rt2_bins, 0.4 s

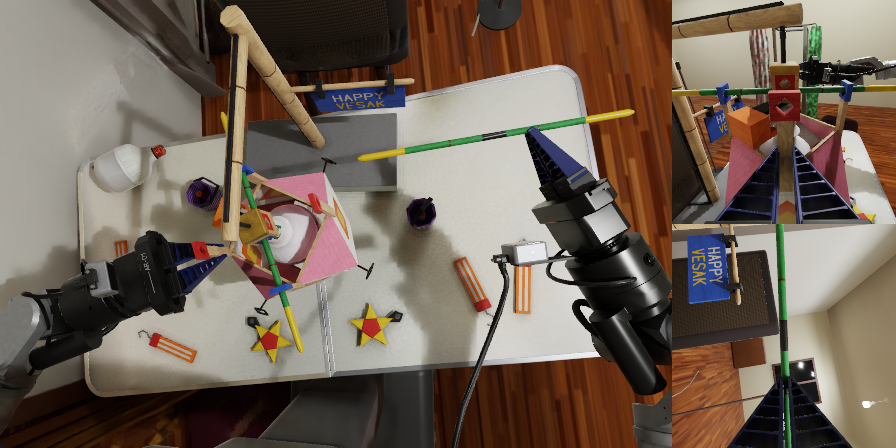R 451 -348 381, 83 55 12, -6 -13 99, 7. L 310 77 364, 35 -94 1, -94 -35 -1, 14. Camera 284 -201 903, 11 19 -98, 0 -98 -19

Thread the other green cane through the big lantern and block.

0 132 141 144 116 115 151 255 128 128 128 128 128 128 255
